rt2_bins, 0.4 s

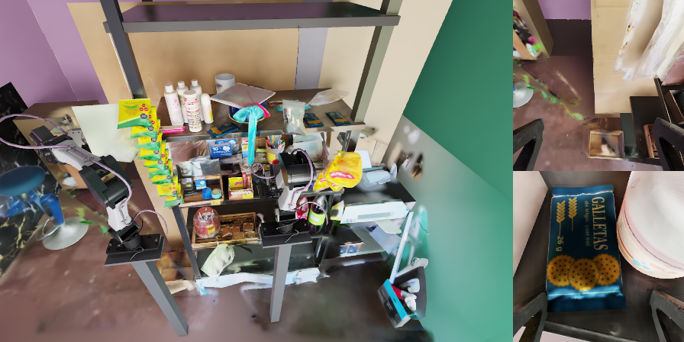R 250 -282 402, 64 13 -75, 20 -98 0, 84. L 273 470 692, 83 -2 -56, -1 -100 3, 90. Camera -606 -110 1281, 75 -10 -65, -13 -99 0

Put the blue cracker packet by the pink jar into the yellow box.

0 137 140 131 130 122 135 46 128 128 128 128 128 128 0
